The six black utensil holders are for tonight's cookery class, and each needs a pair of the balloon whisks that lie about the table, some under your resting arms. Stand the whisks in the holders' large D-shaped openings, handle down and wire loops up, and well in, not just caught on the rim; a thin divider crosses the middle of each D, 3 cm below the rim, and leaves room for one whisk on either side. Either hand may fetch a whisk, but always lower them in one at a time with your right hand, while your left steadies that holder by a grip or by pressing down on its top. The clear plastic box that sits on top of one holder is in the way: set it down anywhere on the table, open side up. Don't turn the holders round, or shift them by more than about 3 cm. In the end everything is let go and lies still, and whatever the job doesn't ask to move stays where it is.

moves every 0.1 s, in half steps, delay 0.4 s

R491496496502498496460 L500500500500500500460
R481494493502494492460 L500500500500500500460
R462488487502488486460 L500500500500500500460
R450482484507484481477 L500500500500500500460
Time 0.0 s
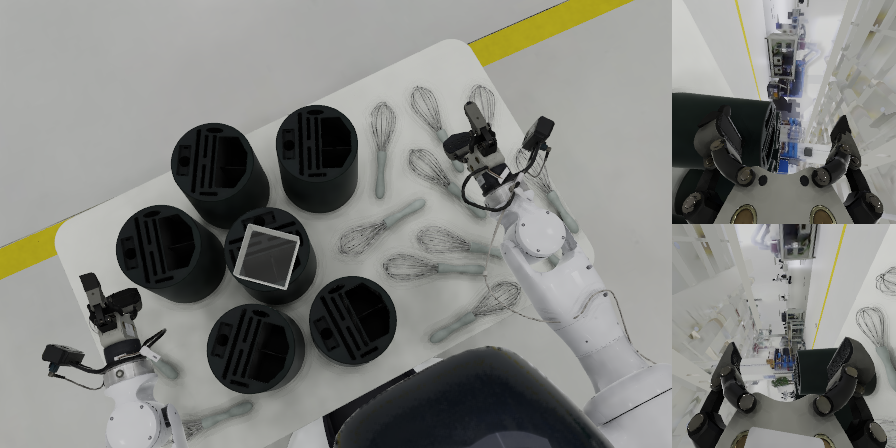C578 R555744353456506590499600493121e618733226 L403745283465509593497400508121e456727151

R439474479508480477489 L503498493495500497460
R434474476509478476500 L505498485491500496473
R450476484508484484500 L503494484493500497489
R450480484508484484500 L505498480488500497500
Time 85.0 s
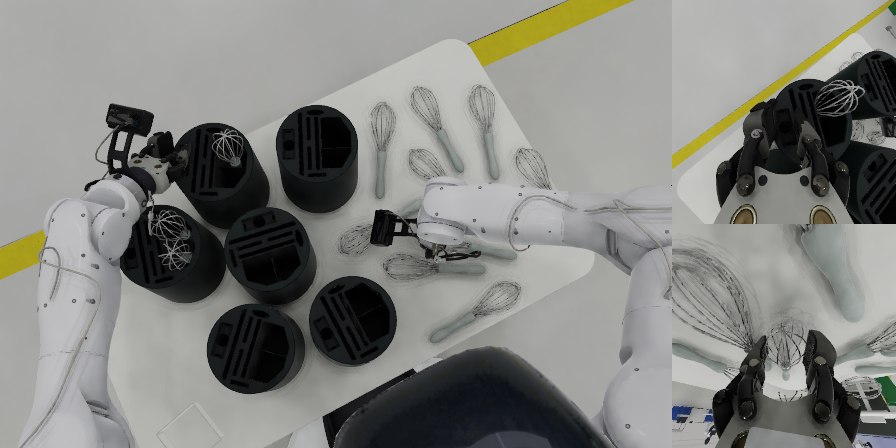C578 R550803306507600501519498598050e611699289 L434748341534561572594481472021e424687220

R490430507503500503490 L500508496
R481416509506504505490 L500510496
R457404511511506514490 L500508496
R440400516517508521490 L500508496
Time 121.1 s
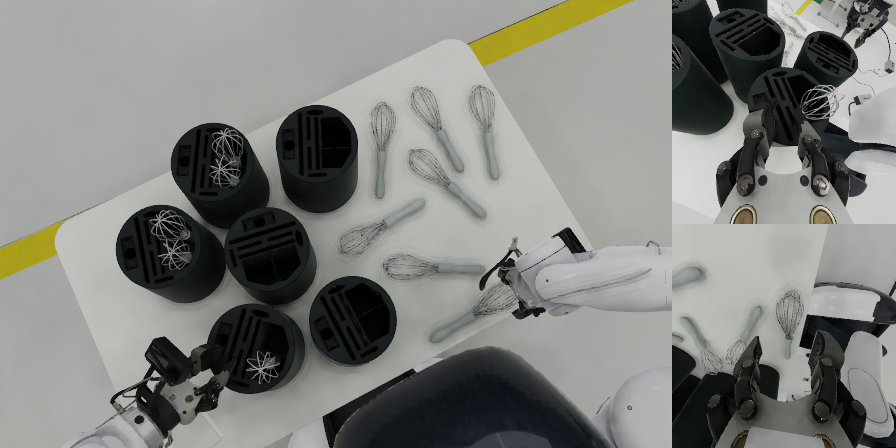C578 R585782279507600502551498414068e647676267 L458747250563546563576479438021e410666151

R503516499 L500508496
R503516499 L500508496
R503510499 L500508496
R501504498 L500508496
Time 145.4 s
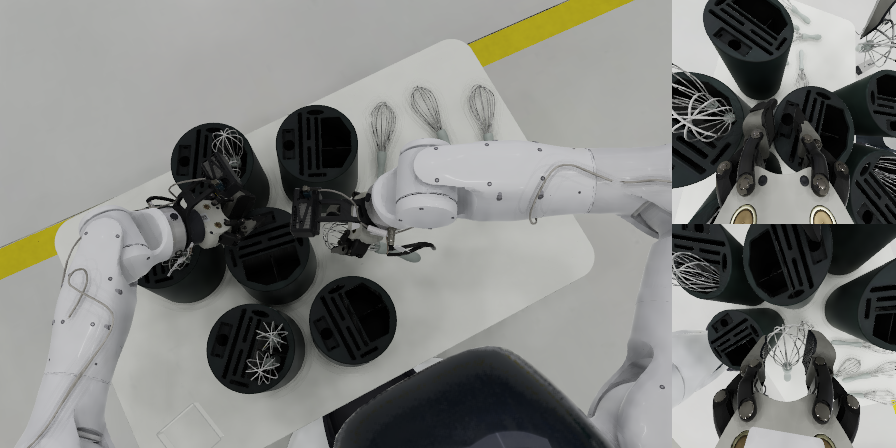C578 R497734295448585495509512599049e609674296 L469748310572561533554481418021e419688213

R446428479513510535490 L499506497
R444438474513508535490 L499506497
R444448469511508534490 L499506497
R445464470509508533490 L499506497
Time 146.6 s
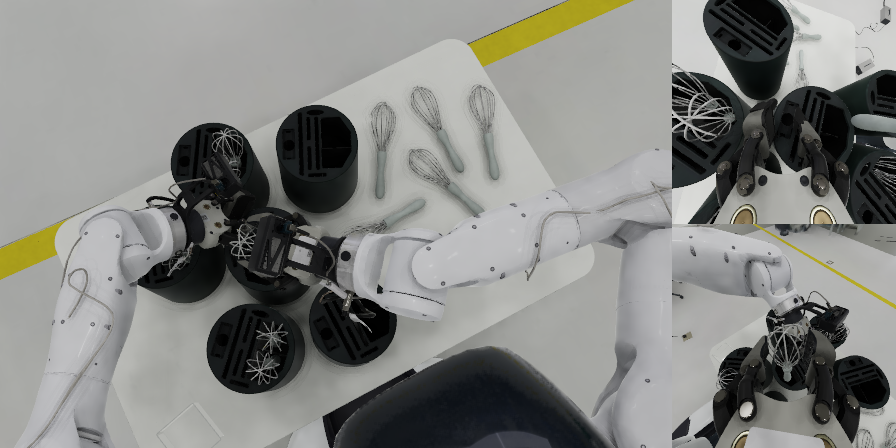C578 R467702286409533525526500596049e600685297 L469748310572561533554481418021e419688213

R485498493501502507490 L499506497
R486500496503502508490 L499506497
R487500494501502507490 L499506497
R495502496 L499506497
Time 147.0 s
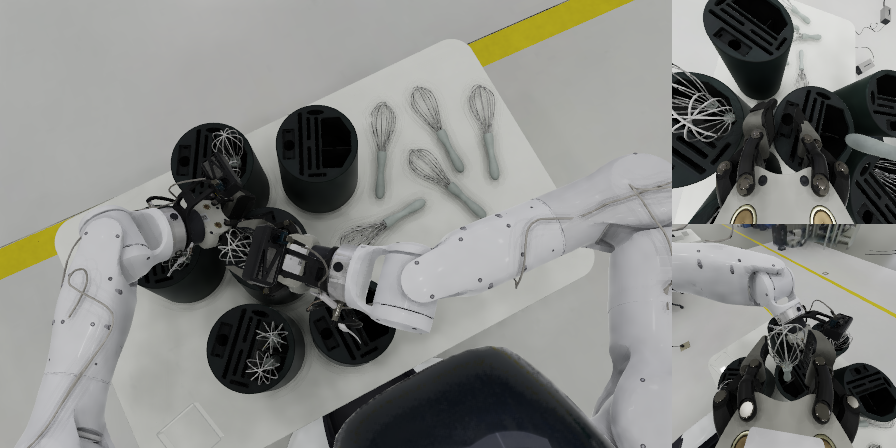C578 R463701284407527527528500596048e597688296 L469748310572561533554481418021e419688213

L499506497
L499506497
L499506497
L499506497
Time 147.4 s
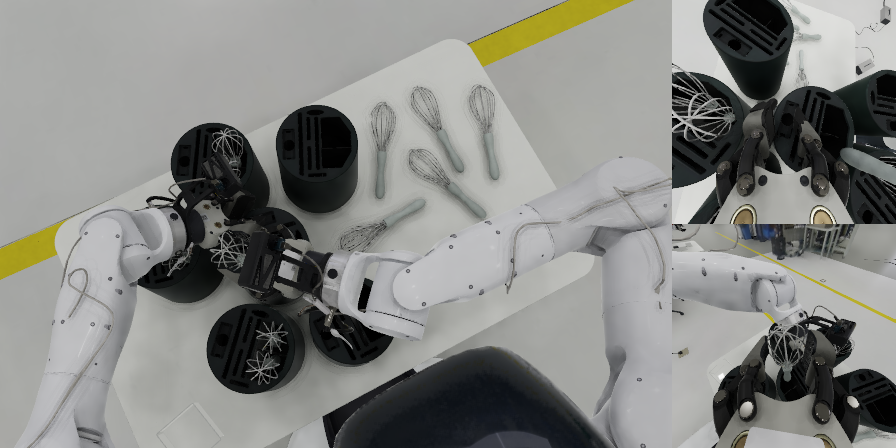C578 R461702284407522529529500596048e595690296 L469748310572561533554481418021e419688213

L499506497
L499506497
L499506497
R499514502502500501490 L499506497
R499530502504498500490 L499506497
R504554502 L499506497
R505562503 L499506497
R507574503 L499506497
R508578502 L499506497
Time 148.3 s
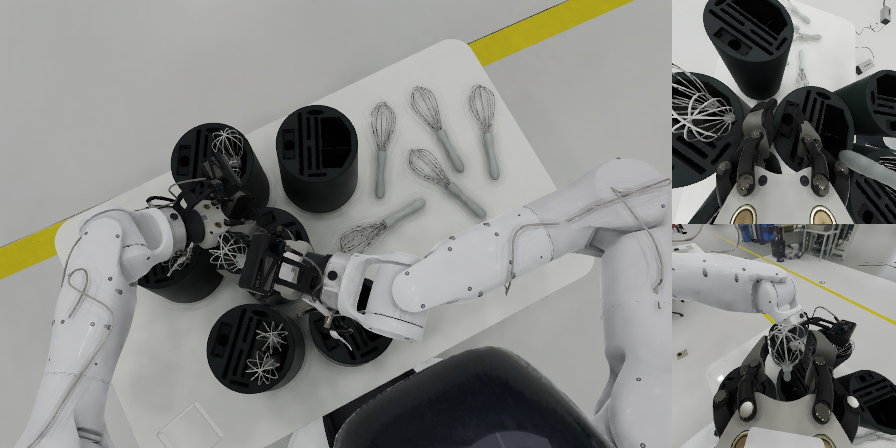C578 R461704284406521528529499596048e595692295 L469748310572561533554481418021e419688213

R507568503e511536481 L499506497
R510568502e511536481 L499506497
R511572505 L499506497
R509566504 L499506497
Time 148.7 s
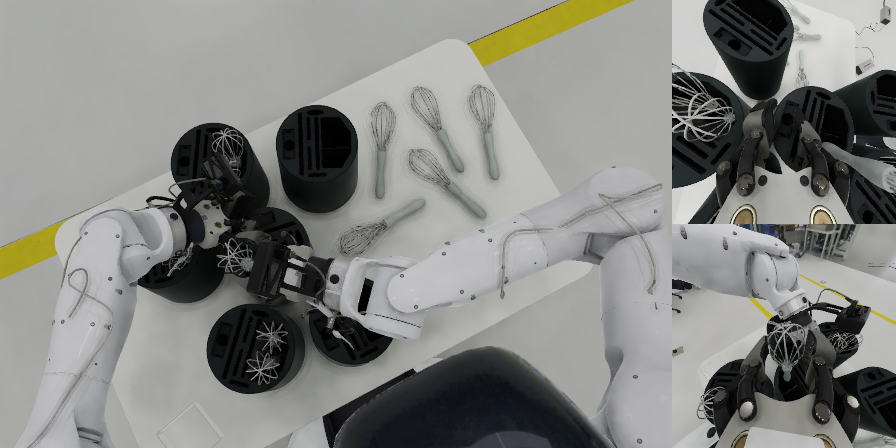C578 R462716284406521528529498596048e597697293 L469748310572561533554481418021e419688213

R507560503 L499506497
R508552502 L499506497
R507546499 L499506497
R504538500 L499506497
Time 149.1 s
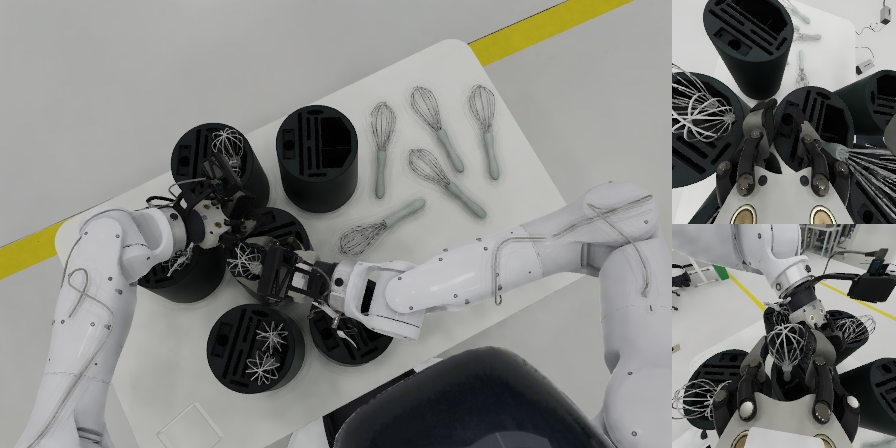C578 R464729284407521528529498596048e598703290 L469748310572561533554481418021e419688213

R504532502 L499506497
R503528499 L499506497
R503524499 L499506497
R503522499 L499506497
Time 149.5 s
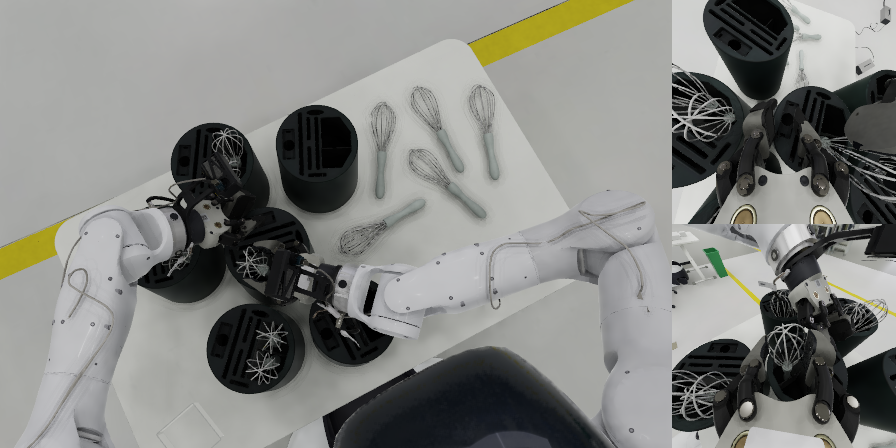C578 R465737285407521529529498596048e599706288 L469748310572561533554481418021e419688213

R502520501 L499506497
R502518501 L499506497
R503518499 L499506497
R503518499 L499506497
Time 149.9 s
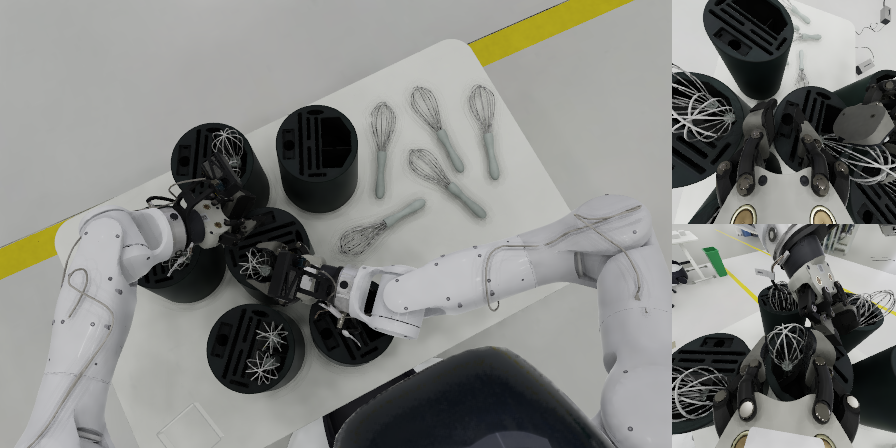C578 R466741285407521529529498596048e599707287 L469748310572561533554481418021e419688213

R501512498 L499506497
R500508500 L499506497
R500504500 L499506497
L499506497
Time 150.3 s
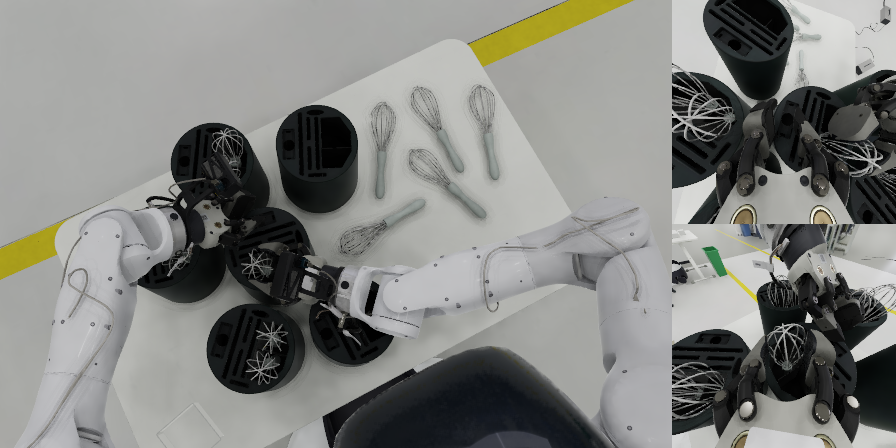C578 R466744285407521529529498596048e599708286 L469748310572561533554481418021e419688213

L499506497
L499506497
L499506497
L499506497
R500502500500500500521 L499506497
R500502500500500500521 L499506497
R500500500500500500517 L499506497
L499506497
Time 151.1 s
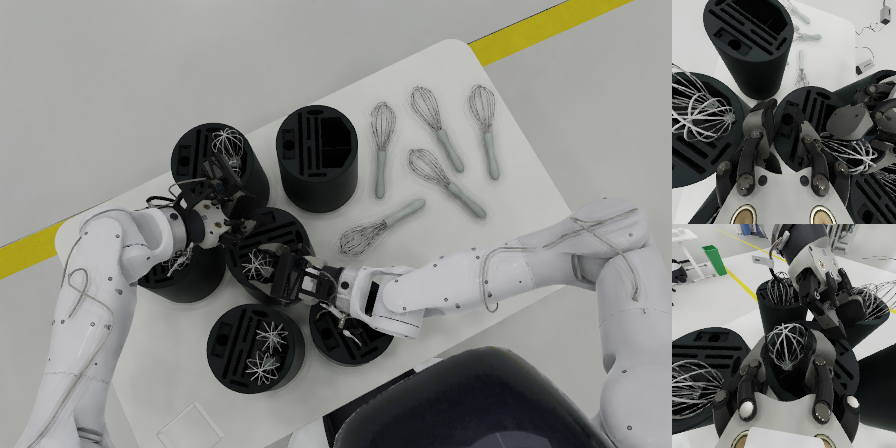C578 R466744285407522528529498596048e599708286 L469748310572561533554481418021e419688213

L499506497
L499506497
L499506497
R510490493 L499506497
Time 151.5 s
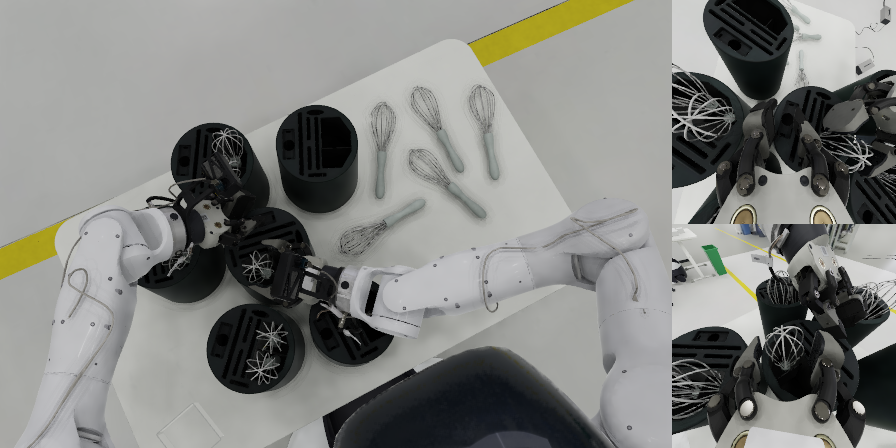C578 R466745285407522529529498596067e600708286 L469748310572561533554481418021e419688213

R520482490499502502500 L499506497
R543474493500500500500 L499506497
R560470495502498496500 L499506497
R546478501 L499506497
R546490515502494490500 L499506497
R560500523502488481500 L499506497
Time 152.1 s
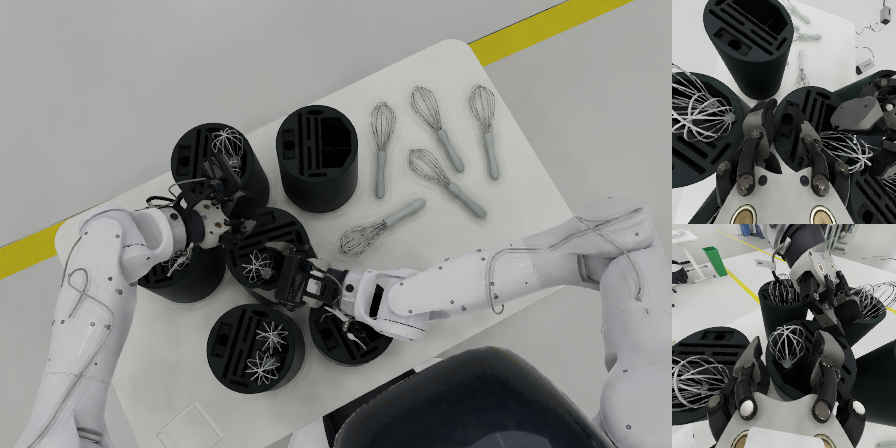C578 R470742283406522528528499596067e603706286 L469748310572561533554481418021e419688213

R569498536504490482500 L499506497
R565508541505486480500 L499506497
R562520546505484476500 L499506497
R549514547505490480500 L499506497
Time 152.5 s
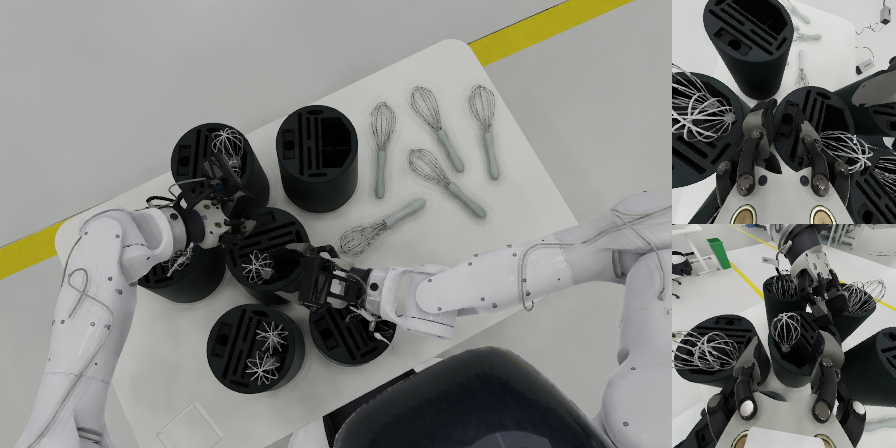C578 R480739284407529522522496597067e613699287 L469748310572561533554481418021e419688213

R545518545504488482500 L499506497
R549528542504482478500 L499506497
R542526543504488482500 L499506497
R538526542505488485500e511494496 L499506497
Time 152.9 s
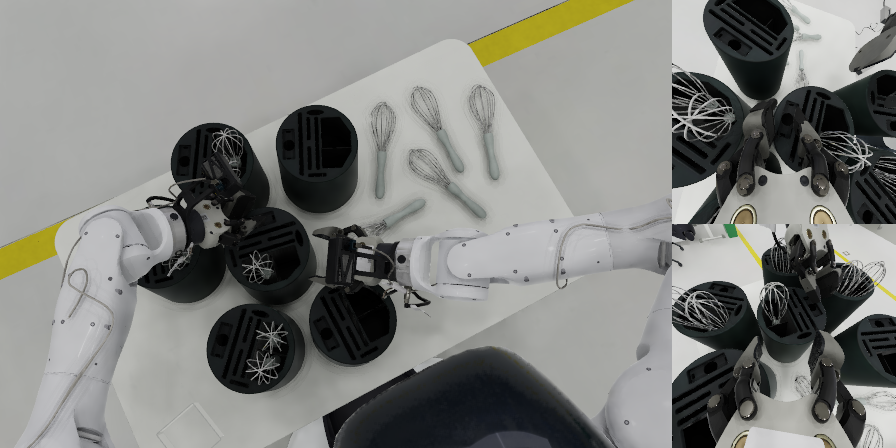C578 R492742290410542513510492599067e623689286 L469748310572561533554481418021e419688213

R544538538503482479500e505496498 L499506497
R537530539503488484500 L499506497
R535530538503486484500 L499506497
R541540535503478479500 L499506497
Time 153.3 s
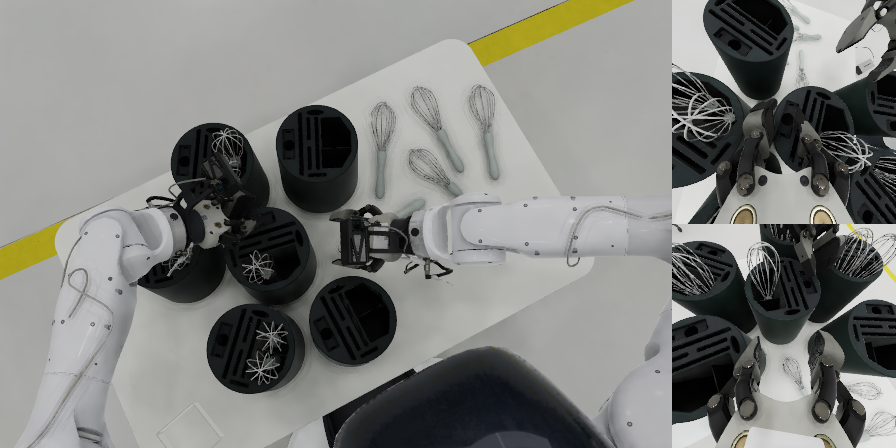C578 R500748295416554502495490599067e626685286 L469748310572561533554481418021e419688213

R532534535503484484500 L499506497
R530536531502484486500 L499506497
R535546529499480482500 L499506497
R530540530500484485500 L499506497
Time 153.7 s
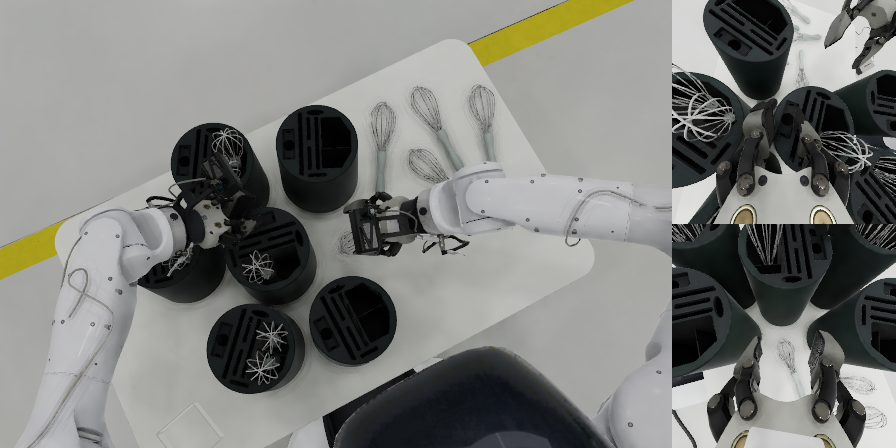C578 R509756302425565491480490597067e625684287 L469748310572561533554481418021e419688213

R525542527502484486500 L499506497
R528554524499478482500 L499506497
R523550522499482484500 L499506497
R508548517501488489500 L499506497
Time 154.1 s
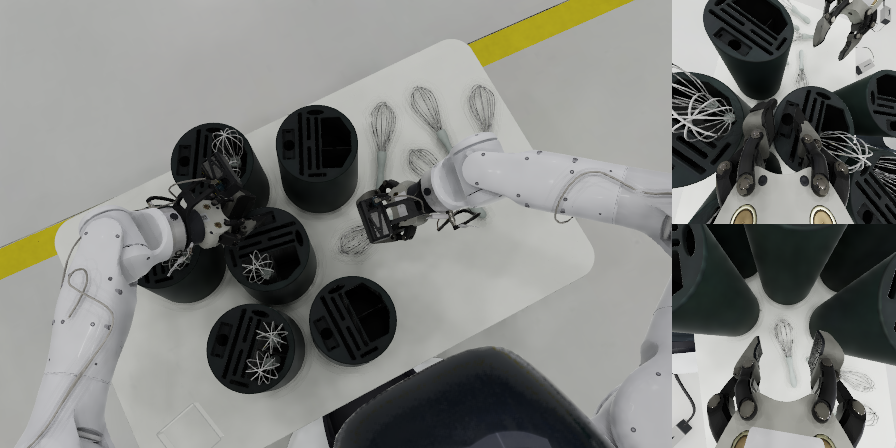C578 R516764307434573482467493594067e621684289 L469748310572561533554481418021e419688213

R499548506499488493500 L499506497
R500546500499490493500 L499506497
R500536500500494496500 L499506497
R494526495 L499506497
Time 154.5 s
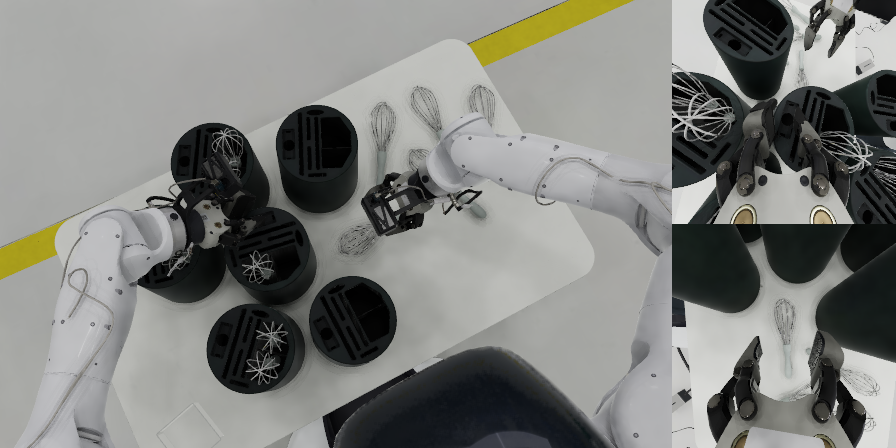C578 R520774311445579475454497589067e614686292 L469748310572561533554481418021e419688213

R490522493e476494509 L499506497
R490516493e478488510 L499506497
R495512497 L499506497
R492510498 L499506497
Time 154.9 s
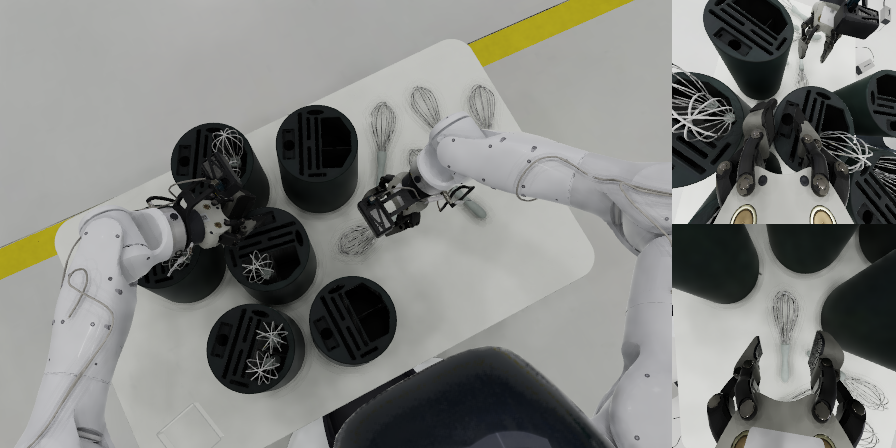C578 R520782311449581471450499587067e608689294 L469748310572561533554481418021e419688213

R490512498 L499506497
R491514496 L499506497
R493510497e484492506 L499506497
R496504498e489490506 L499506497
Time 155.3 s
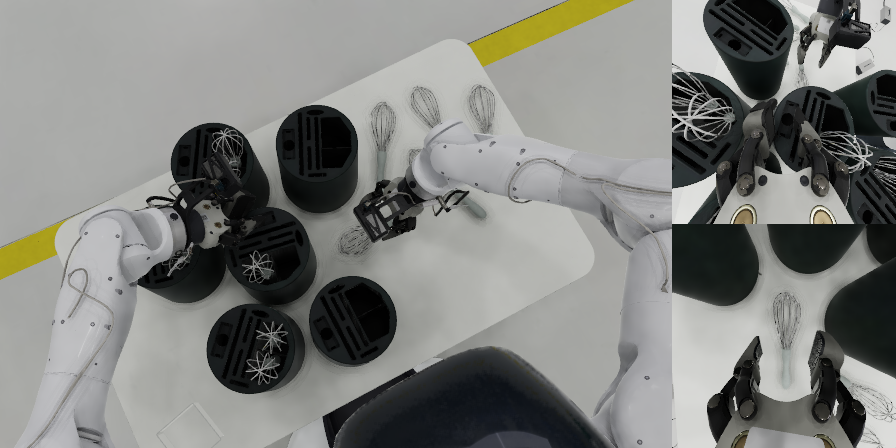C578 R518784310449581471450499586067e605688295 L469748310572561533554481418021e419688213

L499506497
R498498504 L499506497
L499506497
L499506497
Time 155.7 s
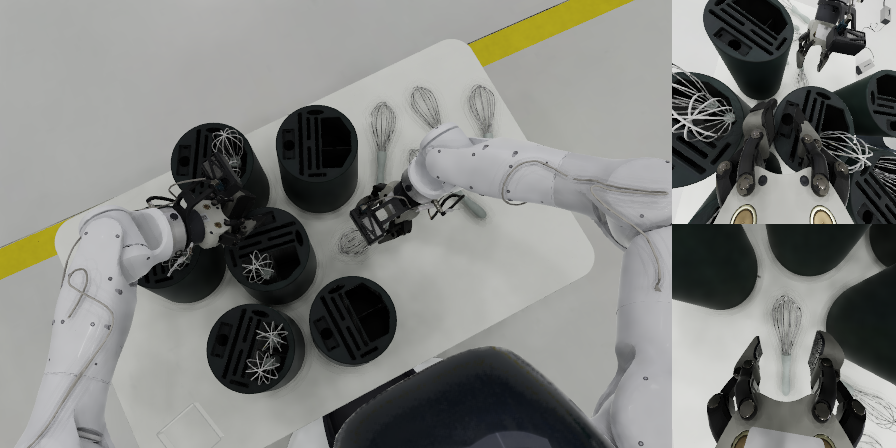C578 R517786308449581471450499586067e603689295 L469748310572561533554481418021e419688213

L499506497
L499506497
L499506497
R488520492 L499506497
R477538483500502500500 L499506497
R474548475 L499506497
R477544478 L499506497
R480536482 L499506497
R484528486 L499506497
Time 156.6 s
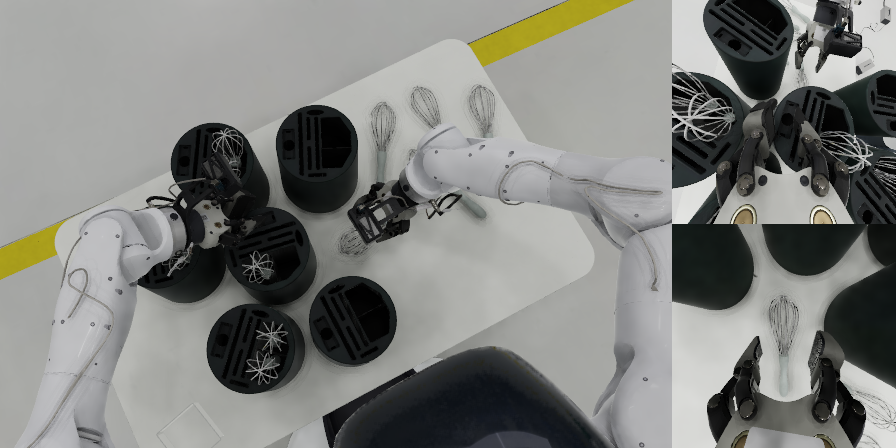C578 R515789308448581472451498587067e600690295 L469748310572561533554481418021e419688213

R488522488 L499506497
R491518491 L499506497
R491516491 L499506497
R493514492e484500501 L499506497
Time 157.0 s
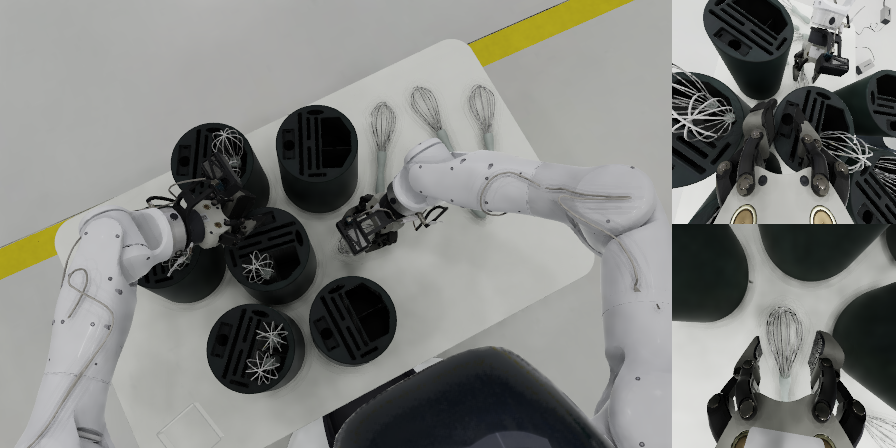C578 R511796305448581472451499587067e595694294 L469748310572561533554481418021e419688213

R493514492e484500501 L499506497
R494512495 L499506497
R494510495 L499506497
R496508494 L499506497
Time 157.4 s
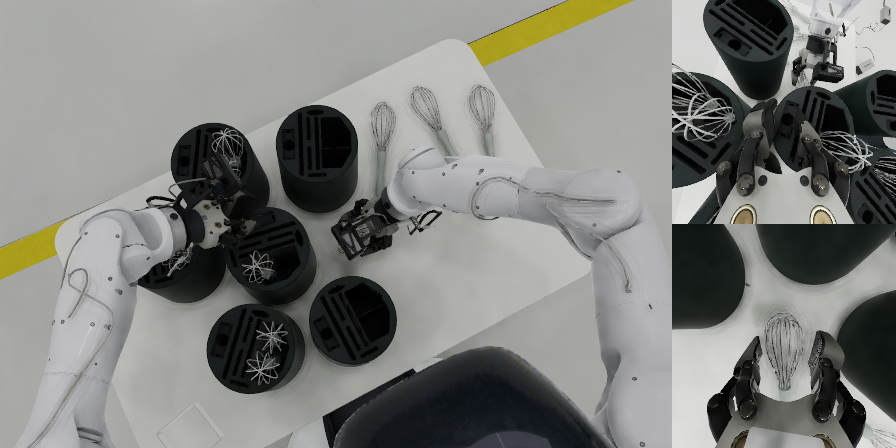C578 R509800304448581472451499587067e592696294 L469748310572561533554481418021e419688213

R500504496 L499506497
L499506497
L499506497
L499506497
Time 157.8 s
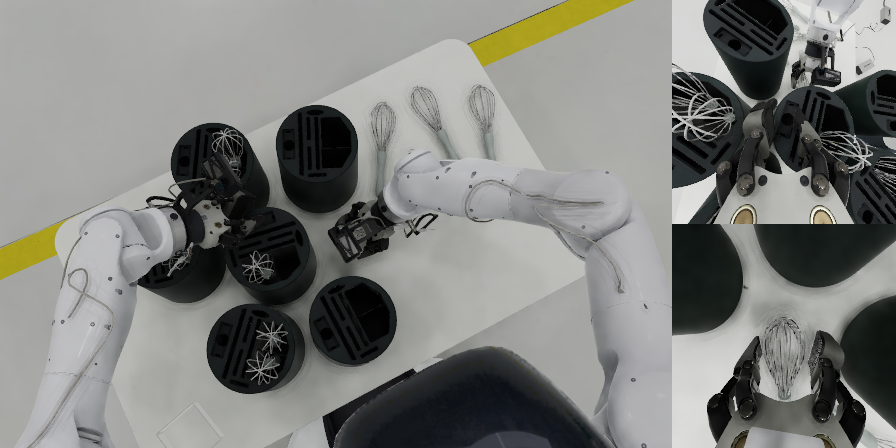C578 R507801303449581472451499587067e590697294 L469748310572561533554481418021e419688213

L499506497
L499506497
L499506497
L499506497
L499506497
R500500500500502500460 L499506497
R500500500500502500460 L499506497
R500500500500500500460 L499506497
R500500500500500500460 L499506497
R500500500500500500460 L499506497
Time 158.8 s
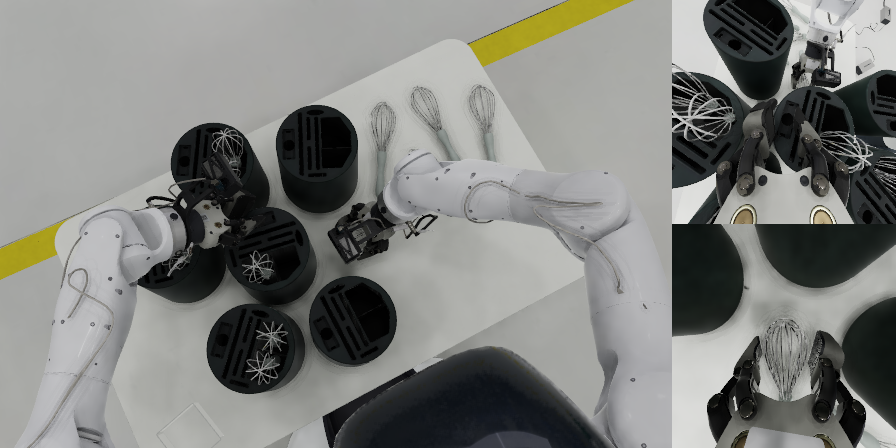C578 R508802303448581472451499587056e590697294 L469748310572561533554481418021e419688213

R500500500500500500460 L499506497
R505480504 L499506497
R510460507499500497490 L499506497
R510430511499502502490 L499506497
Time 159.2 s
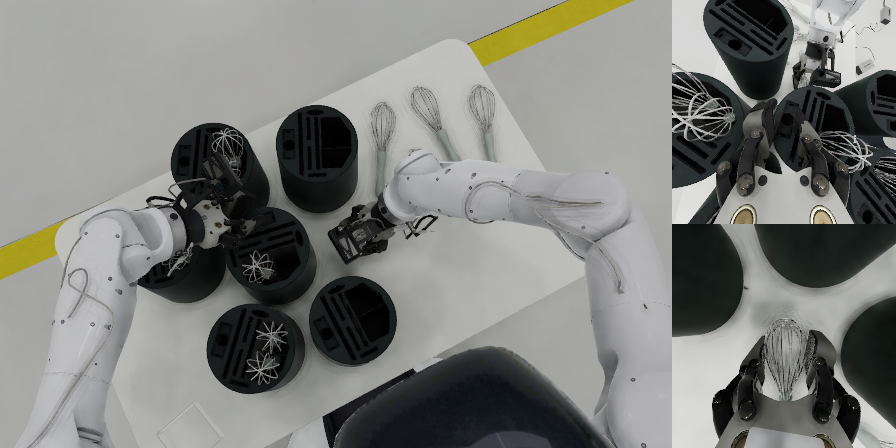C578 R508802303448581472451499587050e591696294 L469748310572561533554481418021e419688213

R506410511498502508490 L499506497
R499392506496504518490 L499506497
R492382503494506523490 L499506497
R486382498490508531490 L499506497
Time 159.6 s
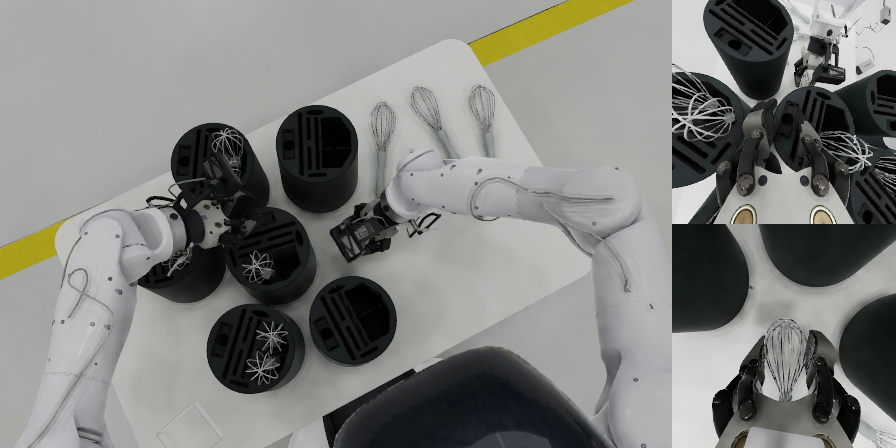C578 R509795303449581471451500587050e595692295 L469748310572561533554481418021e419688213

R480384495490510535490 L499506497
R480394491489510534490 L499506497
R476400489488508536490 L499506497
R476406491488510536490 L499506497
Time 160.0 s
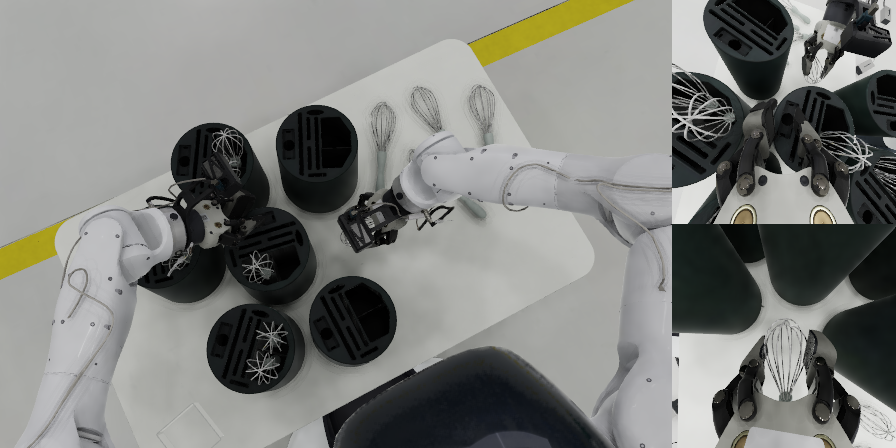C578 R507772303435570470455497589050e607685295 L469748310572561533554481418021e419688213

R476410489488510536490 L499506497
R476414485488508536490 L499506497
R474416484487508534490 L499506497
R474418484487508534490 L499506497
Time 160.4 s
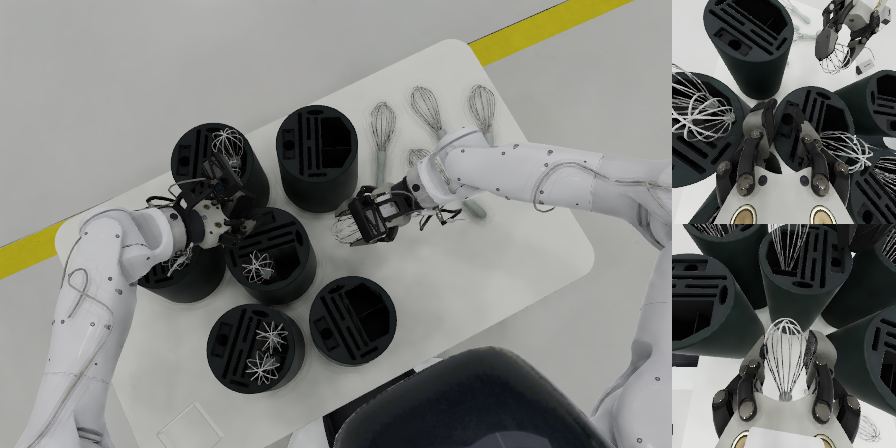C578 R503751300418548469462494592050e616682292 L469748310572561533554481418021e419688213

R474416486488508536490e513522486 L499506497
R474420484488506536490e508526488 L499506497
R474422484486506535490 L499506497
R473426483486506535490 L499506497
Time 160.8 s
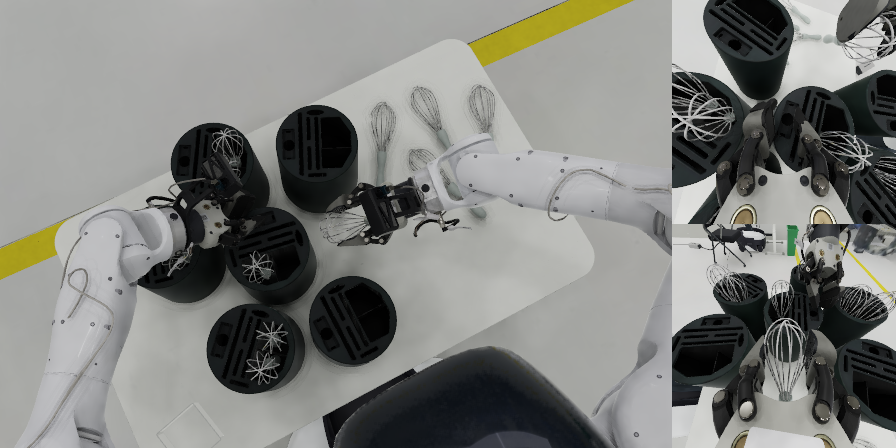C578 R497734297407522472470494595050e620684290 L469748310572561533554481418021e419688213

R470426479486506535490 L499506497
R468432479486506535490 L499506497
R468434479488504536490 L499506497
R470442479486504535490 L499506497
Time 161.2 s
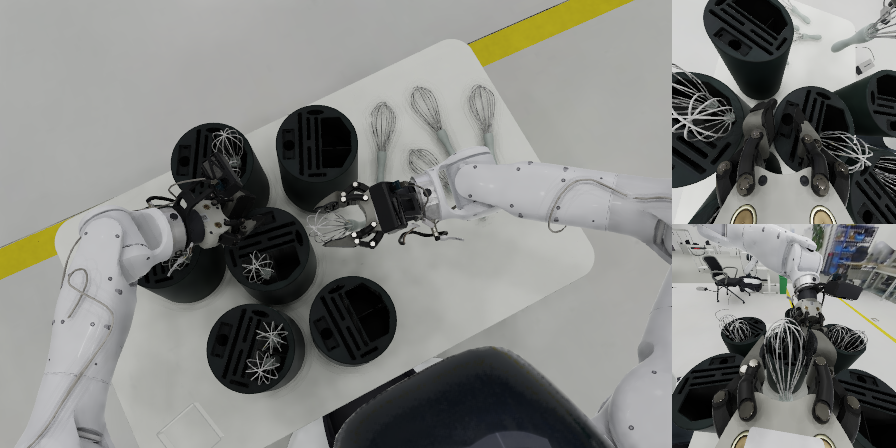C578 R492717295403494476476495597050e620688289 L469748310572561533554481418021e419688213

R468448483487504534490 L499506497
R470462484489504528490 L499506497
R473468487490502526490e460542495 L499506497
R478476490492502523490e466538493 L499506497
